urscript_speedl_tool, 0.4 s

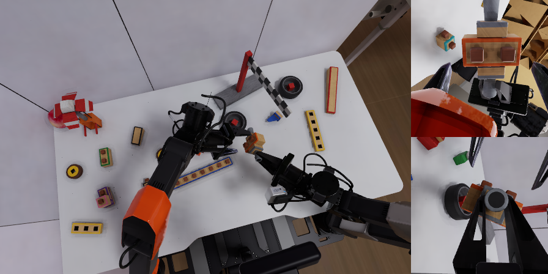R 154 650 128, -77 25 58, 7 -88 47, 17. L 104 649 170, 85 51 11, 42 -79 45, 77. Camera 823, 0 96 28, 100 0 0

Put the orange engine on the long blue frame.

speedl(in_tool([0.000, 0.000, 0.000, 0.00, 0.00, 0.00]), a=5) # right
rq_move(255) # right
speedl(in_tool([-0.008, 0.000, 0.067, 0.03, -0.02, 0.03]), a=5) # left
rq_move(40) # left
